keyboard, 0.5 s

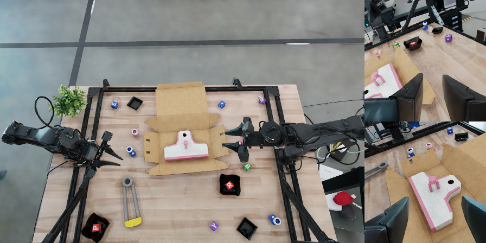R 173 850 328, -89 42 17, 28 21 94, 51. L -241 847 237, 91 30 -29, -37 26 -89, 20. Camera 1041, 0 90 43, 100 0 0

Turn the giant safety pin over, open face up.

R> a72 f38 w15 k23 e21 l27 x1 L> a8 f95 s41 i12 e34 j23
